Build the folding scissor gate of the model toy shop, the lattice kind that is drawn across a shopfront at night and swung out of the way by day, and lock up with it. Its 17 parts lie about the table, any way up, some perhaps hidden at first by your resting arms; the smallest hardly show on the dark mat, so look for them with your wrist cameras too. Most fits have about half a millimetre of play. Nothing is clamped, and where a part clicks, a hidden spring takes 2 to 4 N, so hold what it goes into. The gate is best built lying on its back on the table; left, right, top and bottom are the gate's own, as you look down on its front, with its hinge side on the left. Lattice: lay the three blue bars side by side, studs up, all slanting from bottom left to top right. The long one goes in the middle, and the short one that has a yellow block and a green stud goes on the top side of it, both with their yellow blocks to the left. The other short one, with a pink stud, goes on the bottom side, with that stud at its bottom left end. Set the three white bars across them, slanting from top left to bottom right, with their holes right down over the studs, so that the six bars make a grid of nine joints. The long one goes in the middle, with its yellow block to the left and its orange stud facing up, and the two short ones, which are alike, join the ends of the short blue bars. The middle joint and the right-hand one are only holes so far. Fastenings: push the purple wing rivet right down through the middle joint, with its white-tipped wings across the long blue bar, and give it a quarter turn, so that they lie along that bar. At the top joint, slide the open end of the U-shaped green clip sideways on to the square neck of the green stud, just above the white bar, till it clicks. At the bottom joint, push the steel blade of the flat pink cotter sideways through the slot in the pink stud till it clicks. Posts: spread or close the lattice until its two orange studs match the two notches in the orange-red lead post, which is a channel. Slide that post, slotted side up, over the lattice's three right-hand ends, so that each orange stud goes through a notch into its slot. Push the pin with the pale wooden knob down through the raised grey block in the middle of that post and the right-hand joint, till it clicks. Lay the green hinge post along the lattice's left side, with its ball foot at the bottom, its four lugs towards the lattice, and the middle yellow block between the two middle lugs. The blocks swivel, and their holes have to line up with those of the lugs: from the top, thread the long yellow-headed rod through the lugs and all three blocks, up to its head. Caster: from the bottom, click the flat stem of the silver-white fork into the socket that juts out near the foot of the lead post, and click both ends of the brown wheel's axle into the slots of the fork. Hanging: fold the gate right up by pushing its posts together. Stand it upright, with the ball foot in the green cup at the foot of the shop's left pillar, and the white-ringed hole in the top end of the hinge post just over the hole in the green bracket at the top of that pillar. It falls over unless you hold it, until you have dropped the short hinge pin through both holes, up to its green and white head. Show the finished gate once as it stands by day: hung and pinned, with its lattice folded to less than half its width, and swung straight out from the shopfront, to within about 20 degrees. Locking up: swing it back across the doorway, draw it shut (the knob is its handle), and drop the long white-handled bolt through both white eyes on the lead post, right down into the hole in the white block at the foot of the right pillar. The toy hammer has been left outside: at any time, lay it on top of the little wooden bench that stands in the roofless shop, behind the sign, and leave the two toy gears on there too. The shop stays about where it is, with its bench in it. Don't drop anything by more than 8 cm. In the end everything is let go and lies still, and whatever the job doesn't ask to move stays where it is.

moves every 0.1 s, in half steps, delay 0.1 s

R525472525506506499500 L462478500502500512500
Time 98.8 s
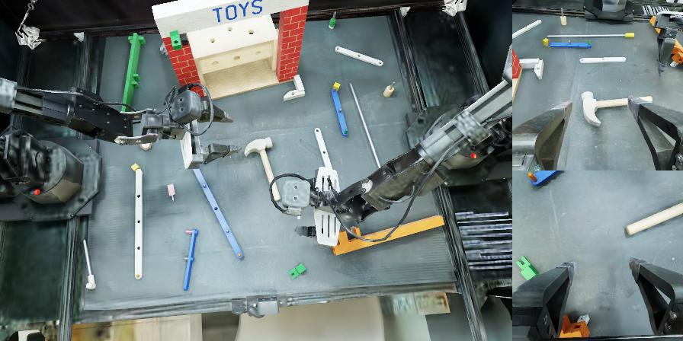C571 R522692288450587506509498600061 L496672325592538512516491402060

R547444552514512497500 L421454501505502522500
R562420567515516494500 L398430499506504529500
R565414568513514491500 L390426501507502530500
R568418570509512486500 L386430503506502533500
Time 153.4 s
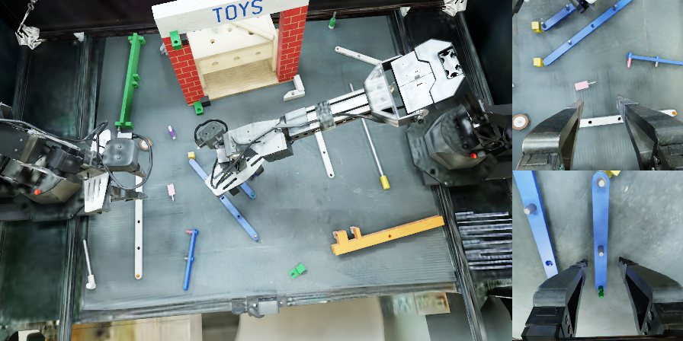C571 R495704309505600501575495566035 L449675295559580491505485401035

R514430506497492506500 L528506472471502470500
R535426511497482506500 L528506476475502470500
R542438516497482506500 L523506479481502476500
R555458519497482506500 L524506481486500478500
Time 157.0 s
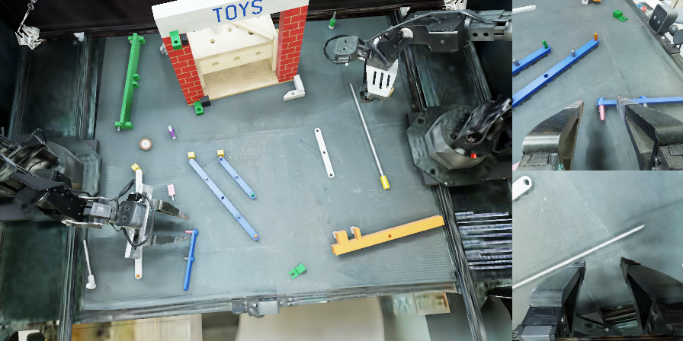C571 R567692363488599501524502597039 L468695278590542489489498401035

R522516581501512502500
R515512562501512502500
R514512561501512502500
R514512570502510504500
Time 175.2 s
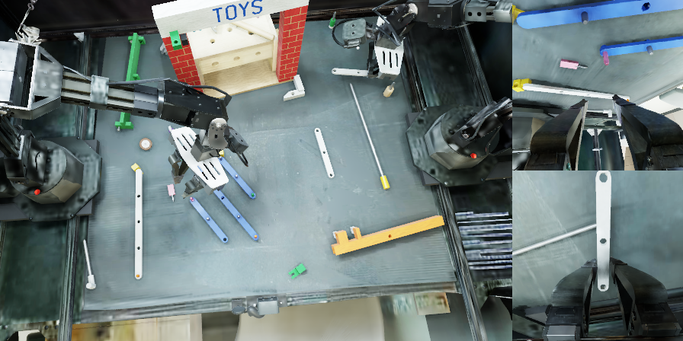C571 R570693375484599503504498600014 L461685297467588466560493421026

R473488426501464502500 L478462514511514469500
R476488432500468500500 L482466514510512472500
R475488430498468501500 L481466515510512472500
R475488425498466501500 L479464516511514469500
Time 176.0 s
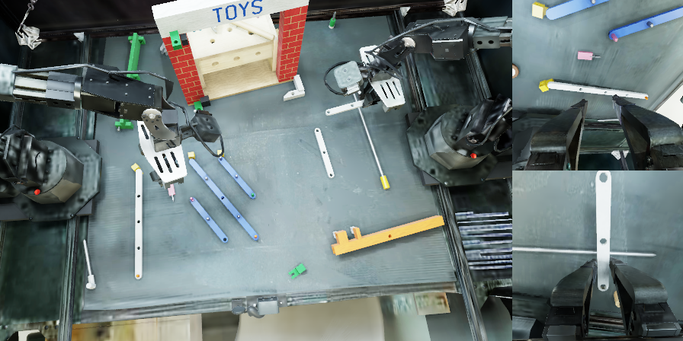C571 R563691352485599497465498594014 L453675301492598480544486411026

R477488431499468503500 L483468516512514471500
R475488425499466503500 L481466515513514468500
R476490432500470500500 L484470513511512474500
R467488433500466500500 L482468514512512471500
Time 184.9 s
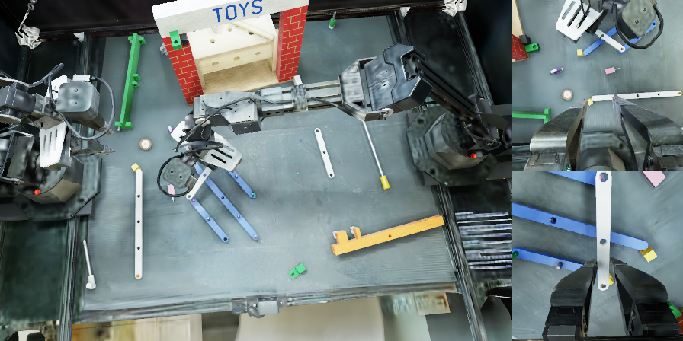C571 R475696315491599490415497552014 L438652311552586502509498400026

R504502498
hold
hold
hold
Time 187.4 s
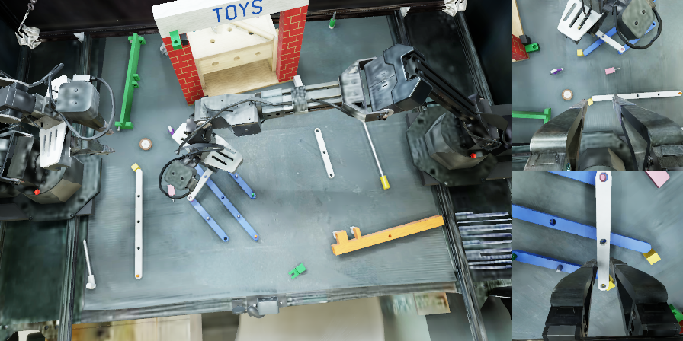C571 R475698315490599490415497553014 L438652311552586502509498400026

R502518504
R502522504
R502526504
R502524504
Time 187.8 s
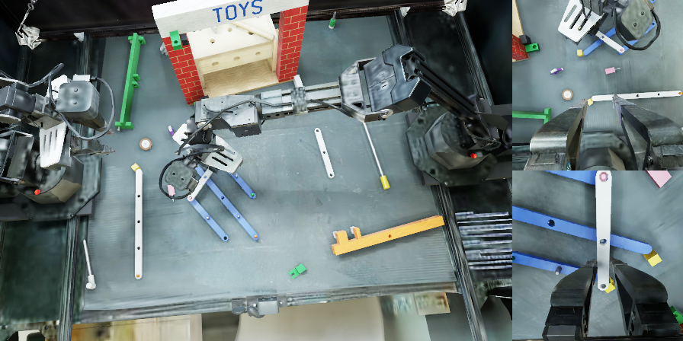C571 R475700315490599490415497553014 L438652311552586502509498400026

R502518504
R502514504
R501512502
R501512502
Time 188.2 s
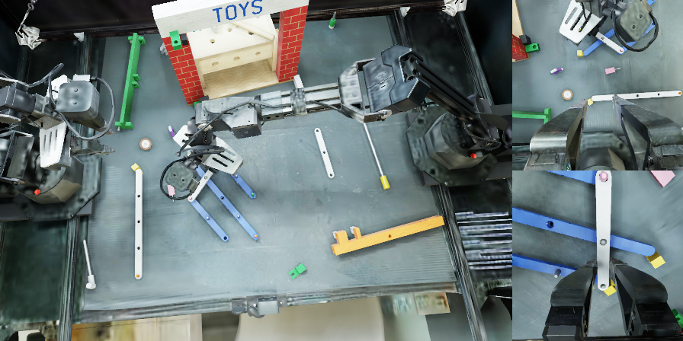C571 R475701315491599490415497553014 L438652311552586502509498400026

R501506502
R499504503
hold
hold
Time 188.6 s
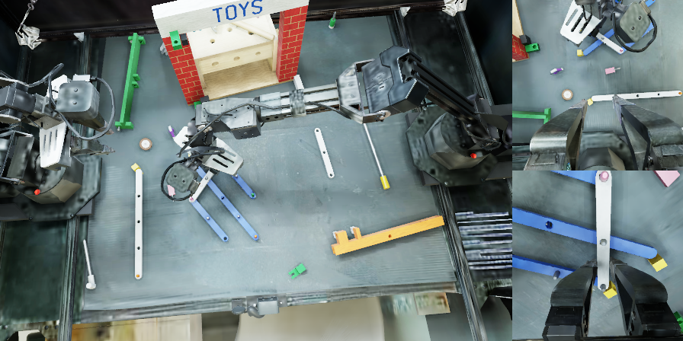C571 R475702315491599490415498552014 L438652311552586502509498400026

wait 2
R500500500501500502516
R500500500501500502516
R501500502500500500511
hold
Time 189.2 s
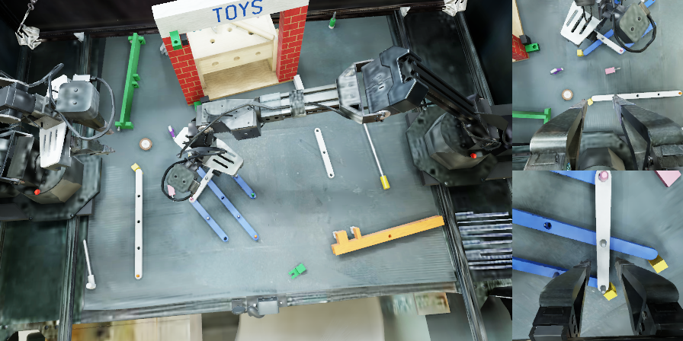C571 R475703315491599490415497552028 L438652311552586502509498400026

R501496502
hold
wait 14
R499486498
R499474498
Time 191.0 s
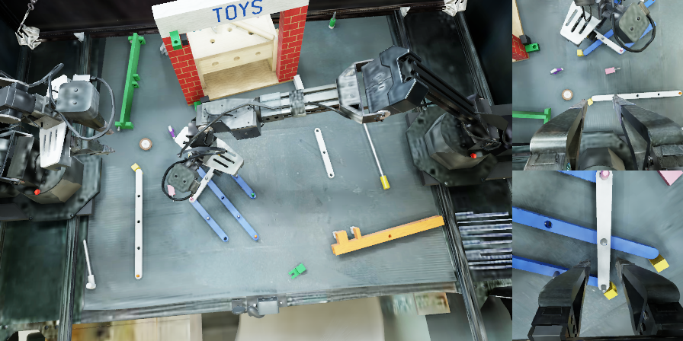C571 R476703315491599490415498552028 L438652311552586502509498400026

R499460498
R497446499
R522440507502494504500
R546442514505486504500
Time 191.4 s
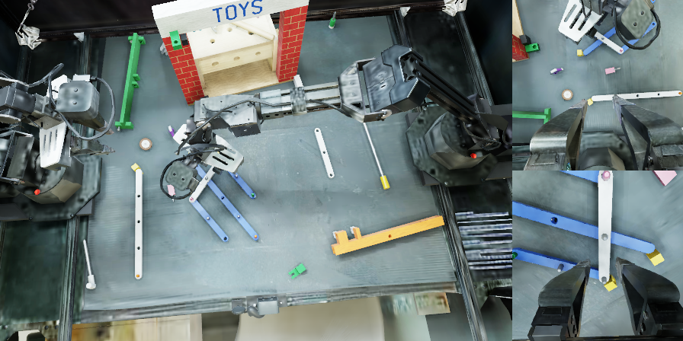C571 R477696315492599490414498551028 L438652311552586502509498400026

R541460514504488503500
R551486516504484500505
R568504518506480499505
R574506520506478499500
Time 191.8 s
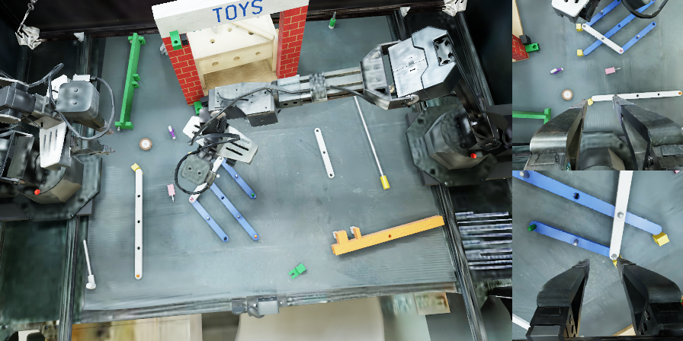C571 R486692318492599492409496541032 L438652311552586502509498400026

R577506523507478501500
R582510523506476499500
R577510523506478499500
R580514524505478497506
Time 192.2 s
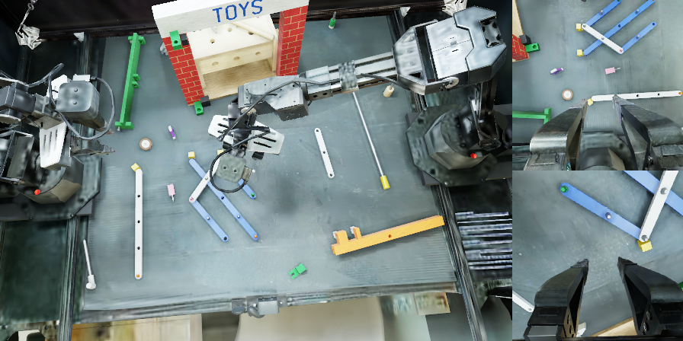C571 R499692322492600494404494527032 L438652311552586502509498400026

R585516524505476497506
R581516521505476497500
R582518523505476497500
R586518523506474495500
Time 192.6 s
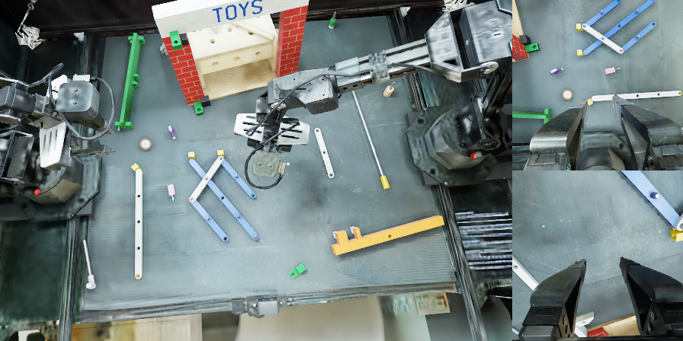C571 R512693326492600496401493512038 L438652311552586502509498400026

R584518522506476495500
R584520522506476495500
R585522524505476493500
R579522522505476493500
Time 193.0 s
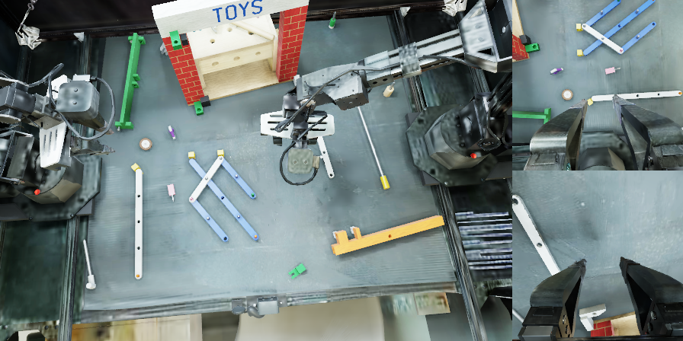C571 R525694330493600498400493495038 L438652311552586502509498400026

R559520514503484494500
R550520510502488495500
R549520511501488493500
R549520511503488492500
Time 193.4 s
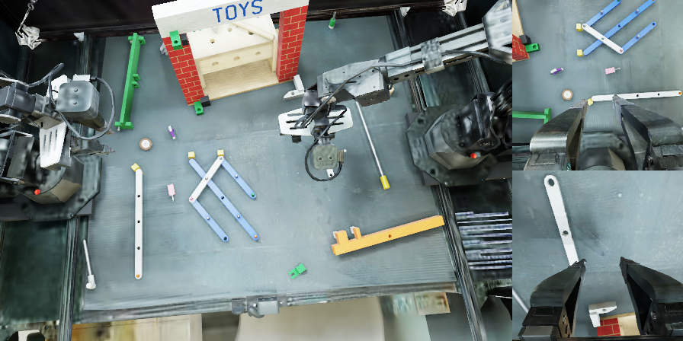C571 R533694332494600499401494485038 L438652311552586502509498400026

R543520509503490492500
R537520506501492493500
R532520506501494493500
R532520506501494493500
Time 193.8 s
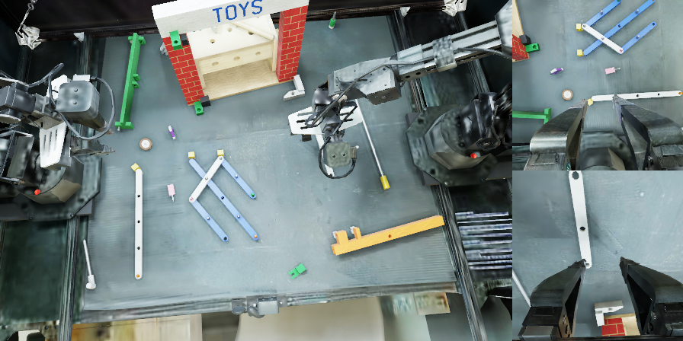C571 R537694333494600500402494480038 L438652311552586502509498400026

R531518504501494493500
R532518506501494493500
R528518506501496493500
R522520504501496493500
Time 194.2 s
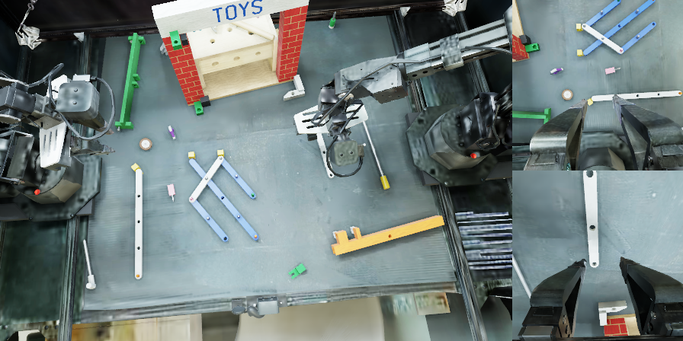C571 R540695334494600500403494477038 L438652311552586502509498400026

R519520501501498493500
R515518499501500493500
R515518499501500493500
R516518501501500493500
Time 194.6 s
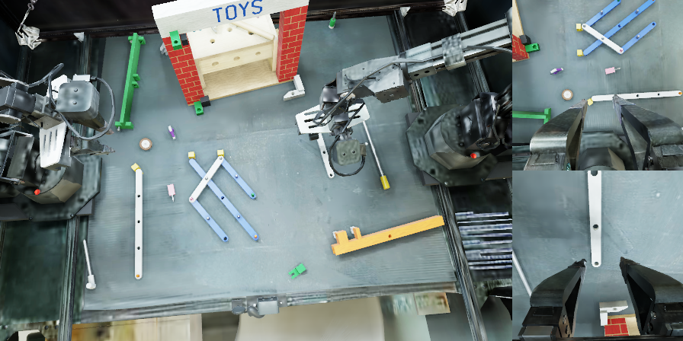C571 R541695334494600500403495476038 L438652311552586502509498400026

R513516500501500493500
R509512500
R506508499
R504504498
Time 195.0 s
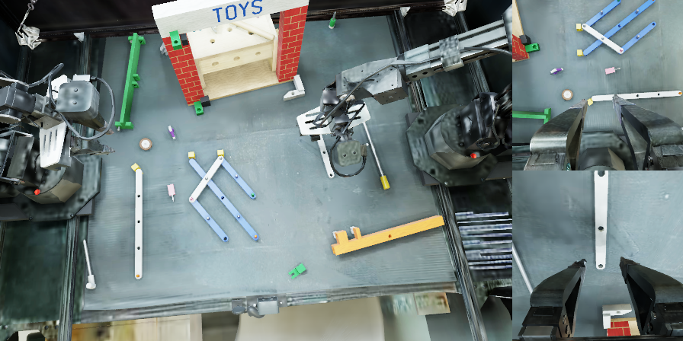C571 R542697335497600500403497476038 L438652311552586502509498400026

hold
hold
hold
R499514498
R500524500
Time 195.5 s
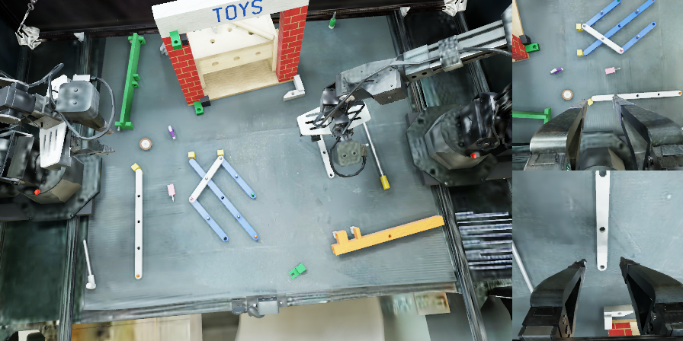C571 R542697335498600500403498476038 L438652311552586502509498400026

R500524500
R500520500
R500518500
R500518500
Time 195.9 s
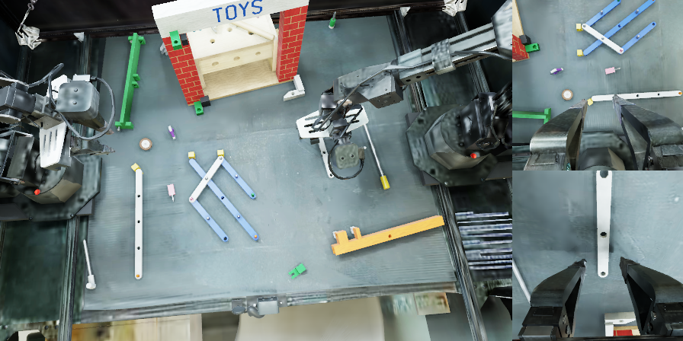C571 R542701335498600500403498476038 L438652311552586502509498400026

R500516500
R500516500
R500516500
R500512500
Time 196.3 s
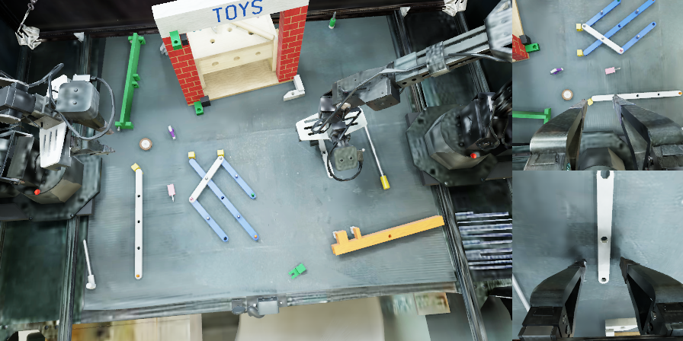C571 R542704335498600500403498477038 L438652311552586502509498400026

R500506500
hold
hold
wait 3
R500504500500500500471
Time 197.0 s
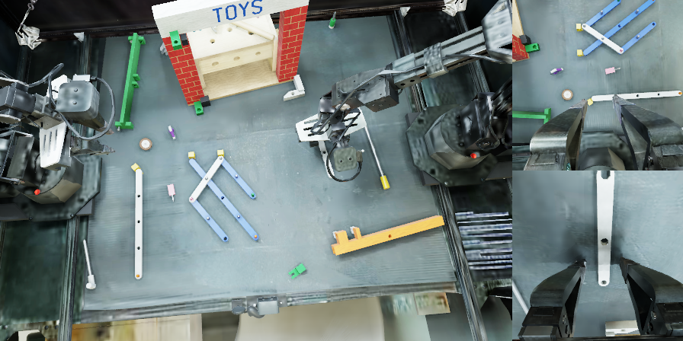C571 R542705335498600500403498477038 L438652311552586502509498400026

R500504500500500500471
R500504500500500500482
R499498498
hold
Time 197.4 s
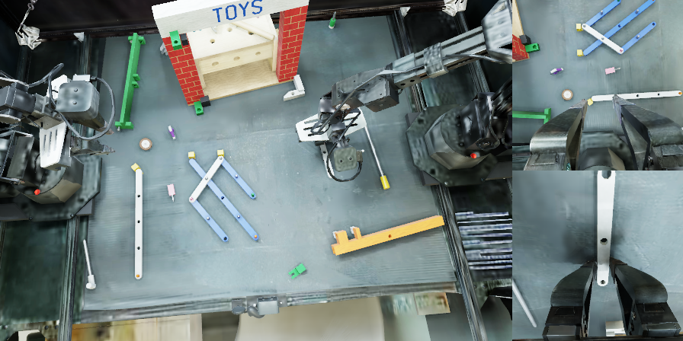C571 R542705335498600500403498477014 L438652311552586502509498400026

hold
R499498498500500500505
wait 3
R499476498 L500516491505514506500
R499454498 L499530485510528511500
R478440484499508503500 L496540479512536514500
R456438467500516504500 L496542479513536516500
R457452466500514504500 L496536484509526513500
